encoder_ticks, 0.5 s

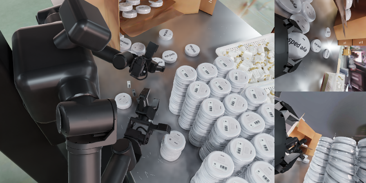R joints 16 -38 43 -117 -86 -13 31, 299 -14 215, 63 70 33, 45 1 -89, 107. L joints -11 42 -47 -108 66 0 75, 451 260 60, 71 41 -58, 51 -86 1, 90. Camera 16 -551 1016, 22 56 -80, 93 -35 1
2231,1613,2533,712,1066,1898,2399,107,1925,2524,1519,824,2800,2049,2897,90

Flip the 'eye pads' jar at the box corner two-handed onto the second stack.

2035,1623,2784,822,906,1837,2371,106,1925,2524,1519,824,2800,2049,2897,53
